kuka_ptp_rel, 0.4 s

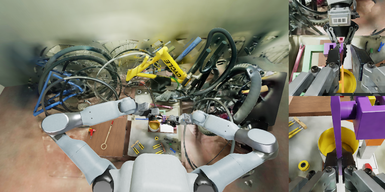R joints -132 -33 64 105 64 15 -35, 381 -77 135, 1 83 -56, 100 0 2, 5. L joints 126 43 -90 -116 -82 22 28, 377 -64 279, 2 -74 -68, -100 0 -2, 17. Camera 79 34 1187, 46 3 -89, 5 -100 -1

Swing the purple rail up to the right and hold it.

R: PTP_REL {A1 1.06, A2 0.94, A3 -0.73, A4 0.14, A5 -0.29, A6 -0.98, A7 -0.82}
R: GRIP(3.4)
